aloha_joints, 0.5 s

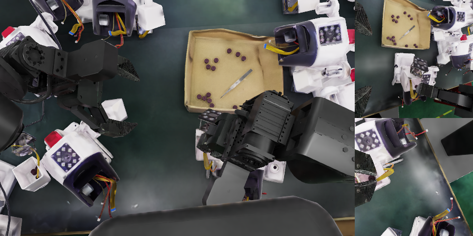R joints -37 -51 73 -144 40 22 86, 218 -59 260, -3 20 -98, 47 87 16, 9. L joints -28 56 -40 -134 15 51 -63, 313 76 300, -9 -61 -78, -100 8 5, 84. Camera 159 13 979, 18 -1 -98, -6 -100 0
[-0.483, 0.980, -0.698, -2.343, 0.265, 0.893, -1.092, 0.89, -0.654, -0.893, 1.275, -2.511, 0.701, 0.376, 1.504, 0.10]

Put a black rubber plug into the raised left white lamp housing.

[-0.483, 0.980, -0.698, -2.343, 0.265, 0.893, -1.092, 0.89, -0.640, -0.874, 1.306, -2.454, 0.726, 0.352, 1.468, 0.07]
